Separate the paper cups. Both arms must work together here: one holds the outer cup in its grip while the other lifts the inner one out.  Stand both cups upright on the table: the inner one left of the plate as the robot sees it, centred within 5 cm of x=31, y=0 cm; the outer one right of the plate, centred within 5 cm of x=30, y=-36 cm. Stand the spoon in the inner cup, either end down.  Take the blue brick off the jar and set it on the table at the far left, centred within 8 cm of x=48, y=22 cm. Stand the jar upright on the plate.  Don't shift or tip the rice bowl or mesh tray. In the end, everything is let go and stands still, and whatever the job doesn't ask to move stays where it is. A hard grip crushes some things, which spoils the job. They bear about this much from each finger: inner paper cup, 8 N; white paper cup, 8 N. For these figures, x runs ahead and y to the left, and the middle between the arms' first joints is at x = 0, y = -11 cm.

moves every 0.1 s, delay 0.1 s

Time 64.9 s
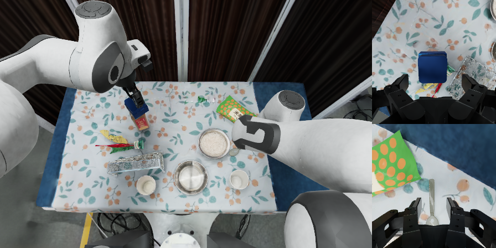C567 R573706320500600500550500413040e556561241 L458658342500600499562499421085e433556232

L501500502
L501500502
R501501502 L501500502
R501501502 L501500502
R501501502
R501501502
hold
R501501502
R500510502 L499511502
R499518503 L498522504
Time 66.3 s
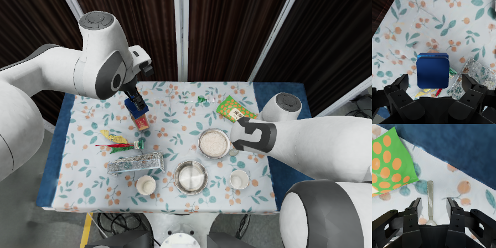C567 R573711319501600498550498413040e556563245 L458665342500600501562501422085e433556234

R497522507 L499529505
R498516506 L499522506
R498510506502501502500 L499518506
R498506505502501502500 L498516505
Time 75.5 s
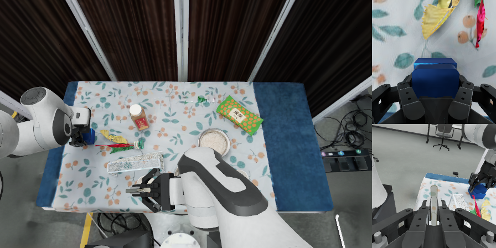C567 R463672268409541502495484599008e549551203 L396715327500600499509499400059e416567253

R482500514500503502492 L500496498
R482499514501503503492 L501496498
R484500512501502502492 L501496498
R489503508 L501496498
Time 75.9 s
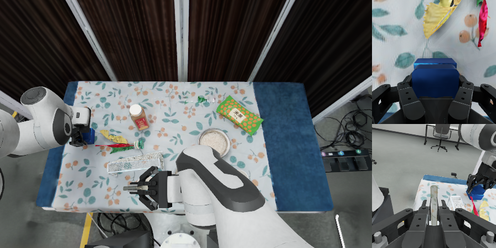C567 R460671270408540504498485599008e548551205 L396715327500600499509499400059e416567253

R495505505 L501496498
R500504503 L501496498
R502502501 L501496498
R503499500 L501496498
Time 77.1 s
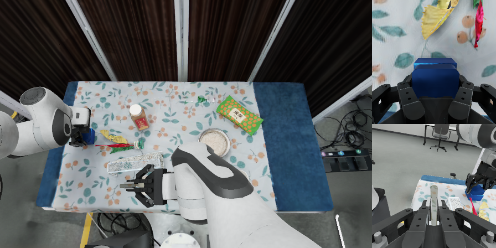C567 R457673271408539504498484599008e546552209 L396714327500600500509500400059e416566252

R503496499
R503498498
R503499497
R502501497
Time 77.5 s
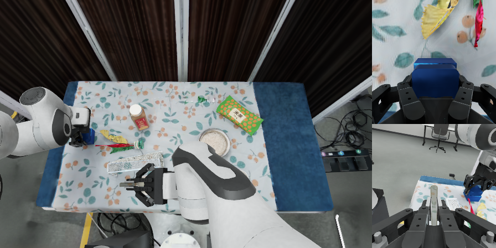C567 R458672272408539505498483599008e546552208 L396714327500600500509500400059e416566252

R502501498
hold
hold
hold
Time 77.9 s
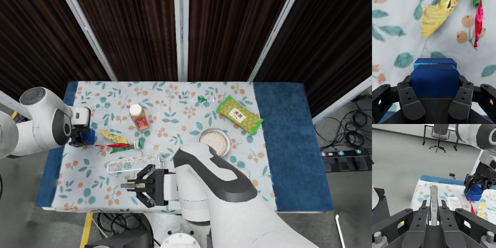C567 R458672271408539505498483599008e547552208 L396714326500600499509499400059e416566252

hold
R499510500
R499521500
R499532500
R498543501
R496547503
R495549504
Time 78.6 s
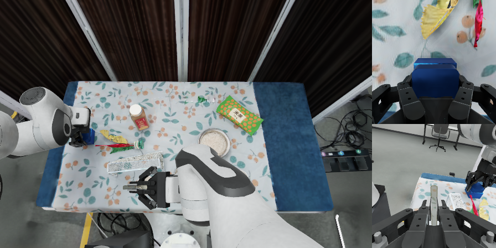C567 R459677270408540505498483599008e545552211 L396714326500600499509499400059e416566252

R493544506
R491538509
R490532510
R490528510
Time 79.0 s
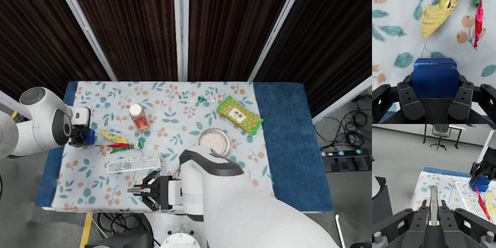C567 R460686269408540505498484599008e541554221 L396714326500600499509499400059e416566252

R491522509
R492518508
R492514507500500501520 L500501500500500500526
R492512507500500501520 L500501500500500500526
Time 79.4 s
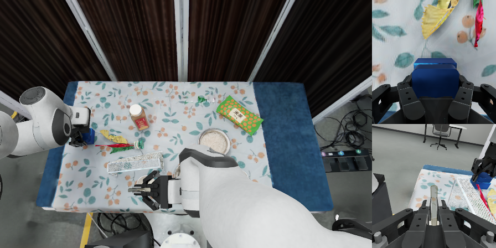C567 R460689270408540504498484599008e539556226 L396714327500600499509499400059e416566252

R492512507500500501520 L500501500500500500526
R493512507500500501509 L500501500500500500519
R494513505 L500501500500500500506
R496513502
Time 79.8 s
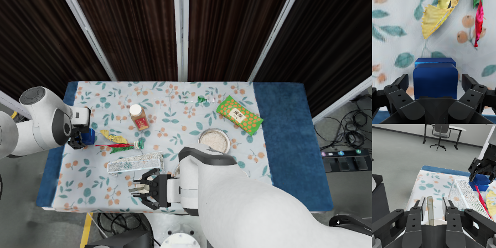C567 R459689271408539505498483599028e538556226 L396714327500600499509499400085e416566252

R499512500
R500508498
R501503498
R501498499
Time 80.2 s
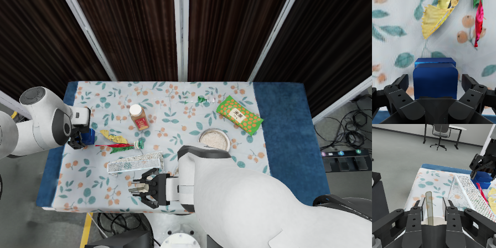C567 R458693272408539504498484599028e536558232 L396714327500600499509499400085e416566252

R501495499
R501495499
R510489499 L500488500
R519482498 L500476500
R535474498 L500451500
R550467494499500500500 L500430500
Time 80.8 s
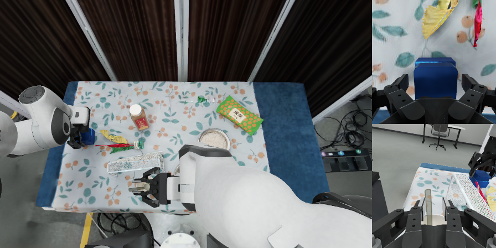C567 R459693273408539506499484599028e537558231 L396712327500600499509499400085e417565250

R571467493497499499500 L506410500
R585469492495499499500 L513399500
R594474493494500499500 L536411505502499501500
R596478494494500499500 L558427511502497501500
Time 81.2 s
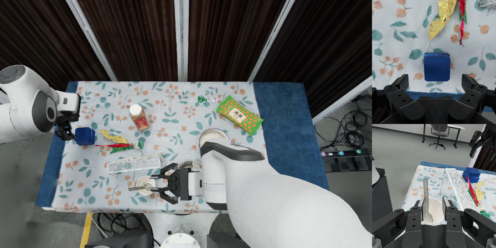C567 R478687275408540505499485599028e545554224 L397688328500600499508499400085e421558237

R594483495493500498500 L579457517501496500500
R591486497493500498500 L591480522500495500500
R588488500493500498540 L590496524499495500500
R586489502493499498540 L585503524499495500500
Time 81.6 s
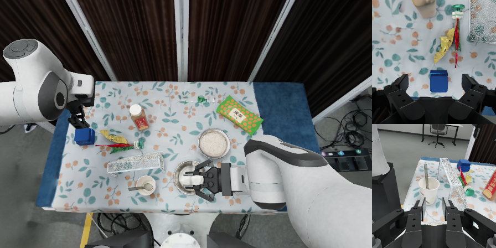C567 R507683277409541505500489599029e555553217 L420672333500600501511501401085e427554227

R581490505493499498540 L573505525499495500500
R577492507492498497540 L563506525499495500500
R569497506492497497531 L551507524499496501500
R563501505491497497519 L542507522498496501500
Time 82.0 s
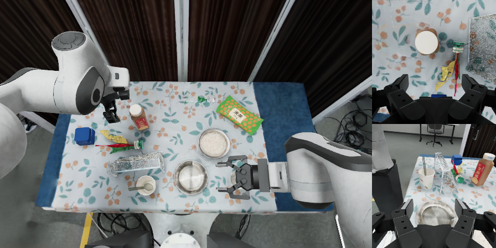C567 R531679279409541507503491600072e561553216 L444671337501600501514501401085e430555231

R554505503491496497507 L532507519499497501500
R547507501491496498500 L524506517499497502500
R538508499491496498500 L513505513499498502500
R532507497492496498500 L505505509499498502500
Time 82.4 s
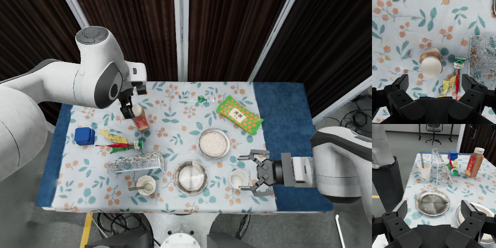C567 R547678282410542506504493600085e565554220 L455672341502600500516500401085e432557235

R521506495493496498500 L500505507
R513505493493496498500 L498505506
R507504492494495498500 L498505506
R504504491494495498500 L498505506
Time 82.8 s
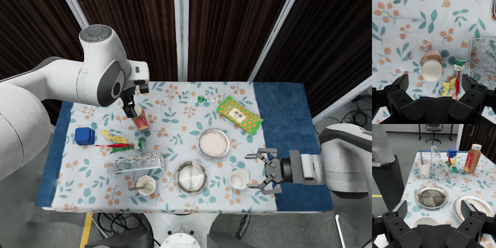C567 R553679283410542506504495600085e566555224 L456672341502600500517500401085e432557236

R504503491494496498500 L499504506
R504503491494496498500 L500504504
R503503493496497499500 L500502503
R502502496497498499500
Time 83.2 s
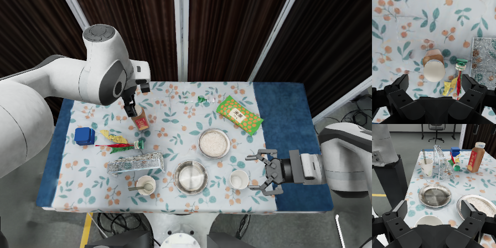C567 R553679282410543502501498600085e566555224 L456673343500600500518500402085e432558238

R501502498 L498499500
L498498499
L499498498
L500499498
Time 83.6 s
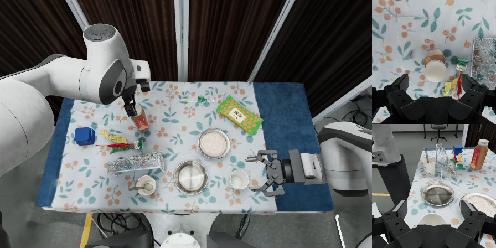C567 R554680281410544500500501600085e566555225 L455673343500600500518499402085e432558239

L500499498
L500499498
L500499498
L500499498
L500499498
L500502498500495500500
L500505498500490500500
L500518498500487500500
L501532498500486500500
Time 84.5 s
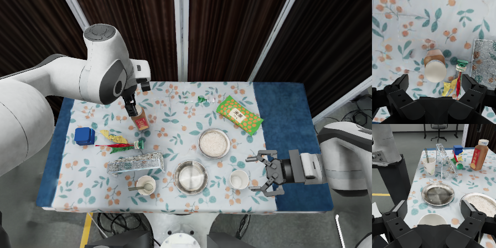C567 R554680281410544500500501600085e566555225 L456673343500600499521499402085e432558239

L501543499501490500500
L502550502501494500500
L502547503
L502540504
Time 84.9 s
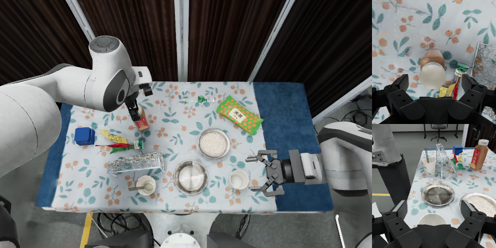C567 R554680281410544500500501600085e566555225 L455681342500600499532499405085e432559242

L501530504
L500522504
L500516504
L500514504
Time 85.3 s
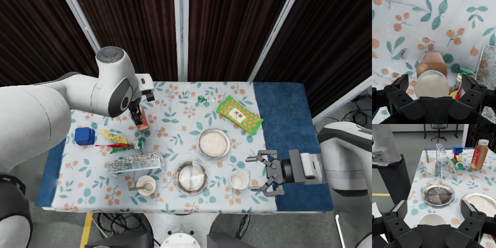C567 R554680281410544500500501600085e566555225 L456691342500600498532498405085e432562247

L500511504
L500510503
L500509503
L499508503
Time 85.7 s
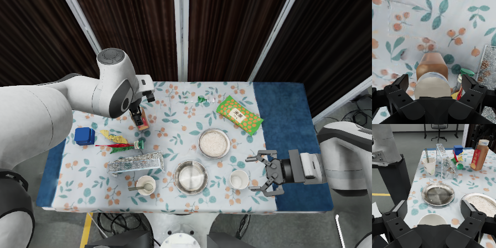C567 R554680281410544500500501600085e566555225 L456692342501600498532498405085e432563248

L499507503
L499507503
L500507502
L501505501
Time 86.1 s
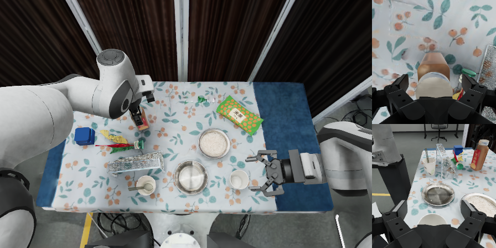C567 R554680281410544500500501600085e566555225 L455693342500600499533499405085e432563248

L501503501
hold
hold
L499498501
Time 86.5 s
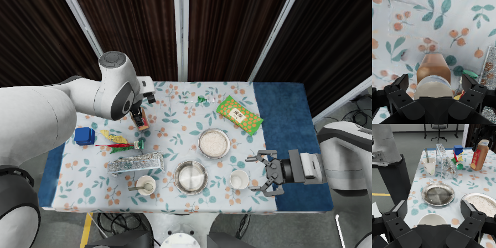C567 R554680281410544500500501600085e566555225 L456695343500600500533500406085e433564249

L500498501
L500498500
L500498500
L500498500
L500498500
L500498500
L500498500500500500460
L500498500500500500460
L500498500500500500460
L500498500500500500460
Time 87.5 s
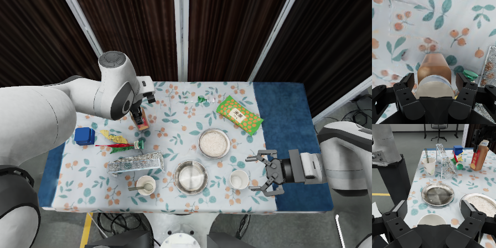C567 R554680281410544500500500600085e566555225 L456694343500600500533500406059e433564249

L500499499500500500460
L500499499500500500460
L500499499500500500460
L500499499500500500460
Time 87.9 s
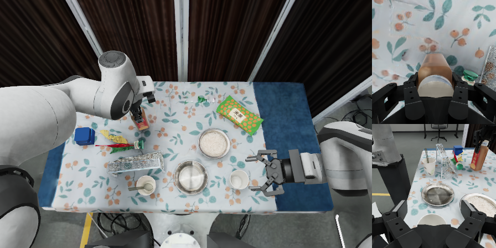C567 R554680281410544500500500600085e566555225 L456694343500600500533500406047e433564249

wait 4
L500493499
L500487499
L500477499
L500467499
L500463499
L501463500
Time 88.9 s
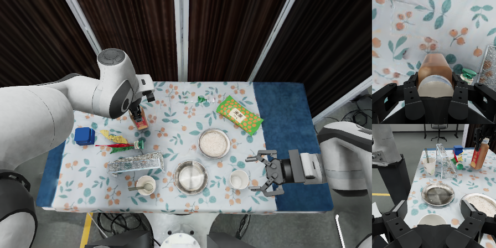C567 R554680281410544500500501600085e566555225 L455691343499600500533500406047e433563247

L502473500
L503483500
L504492500
L504496500
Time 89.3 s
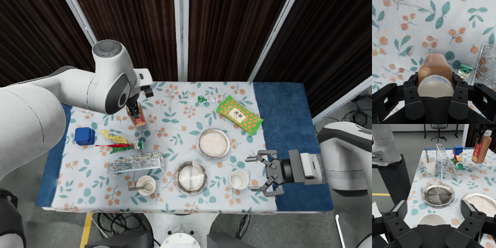C567 R554680281410544500500501600085e566555225 L455684343498600501533501406047e433560243

L504497500
L503497501
L502497501
L501497501
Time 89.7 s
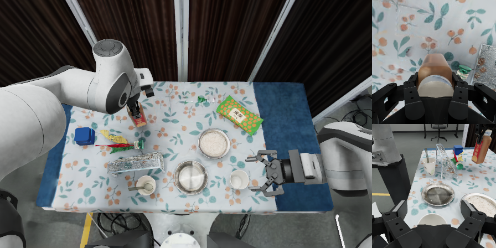C567 R554680281410544500500501600085e566555225 L456683342499600500533500406047e433560243

L499498501
hold
hold
hold
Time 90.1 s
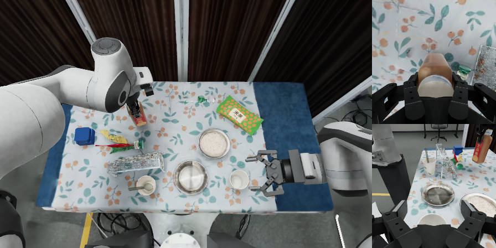C567 R554680281410544500500500600085e566555225 L456683343500600500533500406047e433560243

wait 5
L511499497500501500490
L522498494
L542495489500503500490
L558493485500504500490
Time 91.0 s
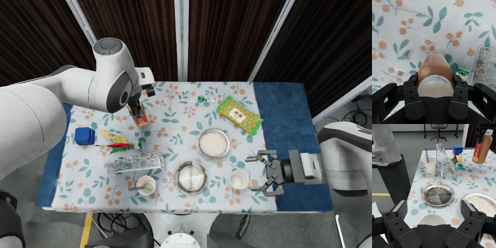C567 R554680281410544500500500600085e566555225 L458682342501600500531500405047e433560243

L574491479500504501490
L584489476500505501490
L585490467500505501490
L580490460501505502490
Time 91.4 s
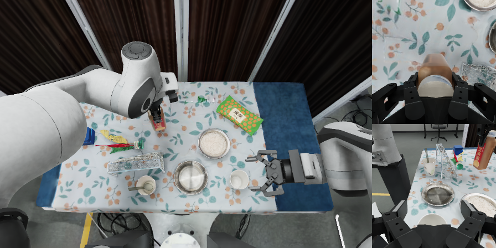C567 R554680281410544500500500600085e566555225 L480680335501600499525499403047e437559240

L566493447501505502490
L554496435501506502490
L535499424501505502490
L522500416502505502490
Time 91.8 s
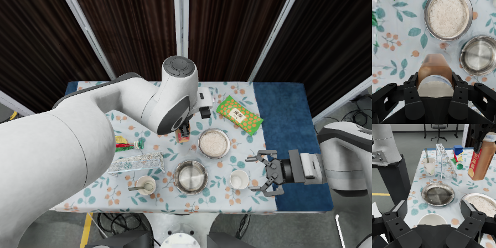C567 R554680281410544500500500600085e566555225 L502678320501600498516498401047e442558235

L513501417503504501490
L508501422504503500490
L505508434504502500490
L504515445504501500490
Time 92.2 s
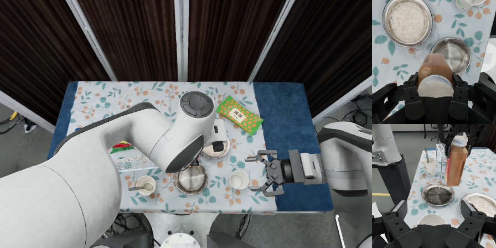C567 R554680281410544500500500600085e566555225 L509679296500600497509497400047e442554223

L502523464503499500490
L502530480503498499490
L502528492502498498490
L503526498502498499490
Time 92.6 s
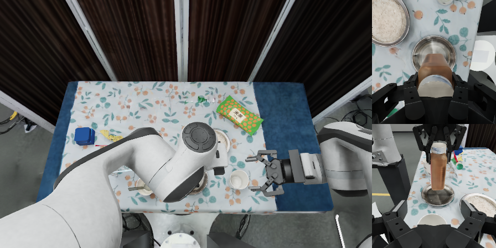C567 R554680281410544500500500600085e566555225 L508684284499600499507499400047e442553216

L506523501
L507521503
L507520504
L507520504
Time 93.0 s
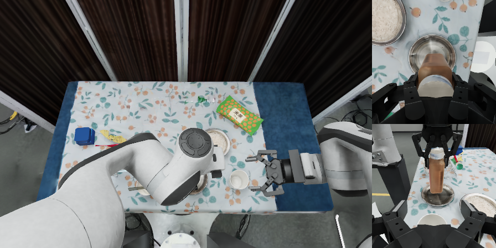C567 R554680281410544500500500600085e566555225 L508688283500600498508498400047e442553218

L506517504
L506514504
L505511504
L505509505
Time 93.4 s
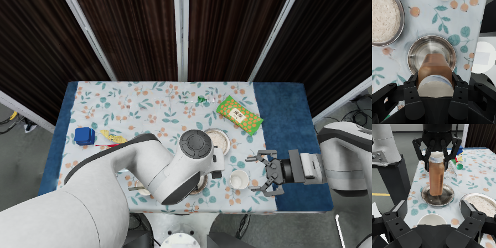C567 R554680281410544500500500600085e566555225 L508691283500600498508498400047e443554221

L505508505
L505508505
L505508504
L504507502
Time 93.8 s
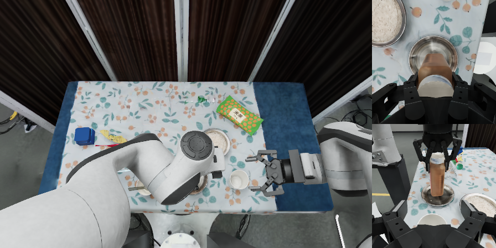C567 R554680281410544500500500600085e566555225 L509691284500600500509500400047e443554222

L503504501
L502501501
L502498502
L501496502
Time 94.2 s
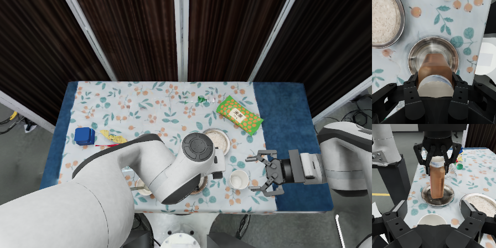C567 R554680281410544500500500600085e566555225 L509694284500600500509500400047e444555224

L500497501
L499498500
L498499499
L498499498
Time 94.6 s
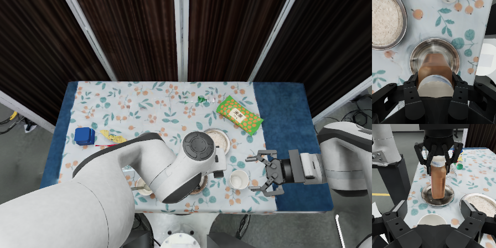C567 R554680281410544500500500600085e566555225 L510693284500600500509500400047e444555224

L498499498
L498499498
L498499499
L498499499
L499499499
hold
L499498500500500500539
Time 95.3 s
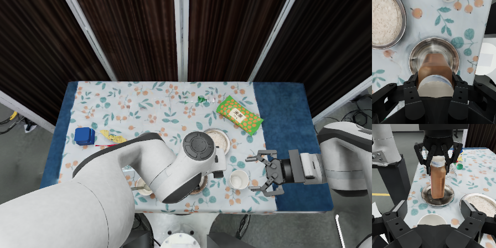C567 R554680281410544500500500600085e566555225 L510693284500600500509500400047e444555224

L499498500500500500539
L499498500500500500539
L499499499500500500530
L498500498500500500518
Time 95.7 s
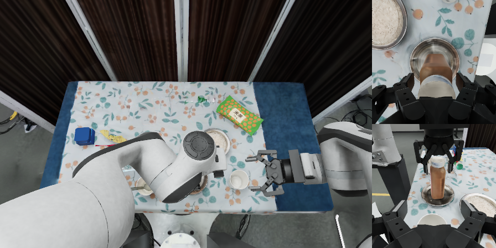C567 R554680281410544500500500600085e566555225 L510693284500600500509500400074e444555224

L498501498500500500505
L498502498
L498502497
L498502498
L498502498
L499501498
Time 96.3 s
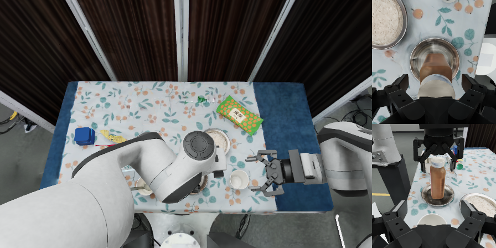C567 R554680281410544500500500600085e566555225 L510693284499600500509500400085e444555223

hold
hold
L501487500
L501475501
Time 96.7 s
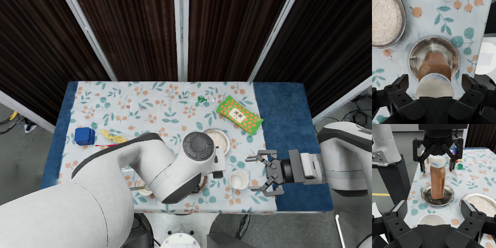C567 R554680281410544500500500600085e566555225 L509693284499600500509500400085e444555223

L499452500
L498432499
L481427505
L464429510
